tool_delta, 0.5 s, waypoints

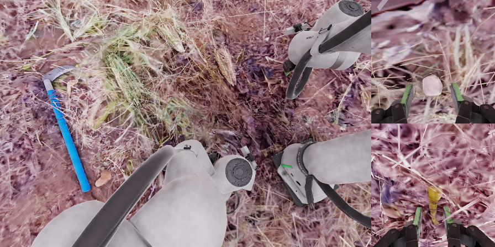R 425 894 403, -4 100 -7, 93 6 36, 39. L 116 917 2, -3 100 1, 48 2 -88, 64. Camera 933, 0 98 20, 100 0 0

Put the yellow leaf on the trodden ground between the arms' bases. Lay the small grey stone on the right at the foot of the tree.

R499502500500500501499 L500500500500500501501
